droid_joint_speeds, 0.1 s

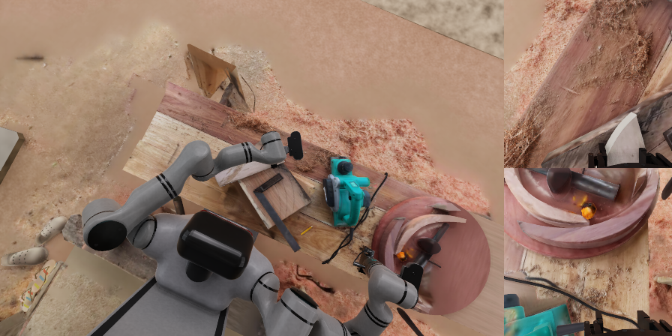R joints -12 74 -65 -117 -126 -114 260, 148 -508 162, 3 -24 -97, -99 -14 0, 49. L joints -94 -124 114 23 119 74 -170, 363 -63 60, 5 -9 -100, -86 -51 0, 43. Camera 213 -33 1004, 8 4 -100, 42 -91 0

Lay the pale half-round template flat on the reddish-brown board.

[0.05, -0.02, -0.08, 0.70, -0.34, 0.49, -0.33, 0.22, 0.00, 0.00, 0.00, 0.00, -0.01, 0.00, 0.00, 0.00]
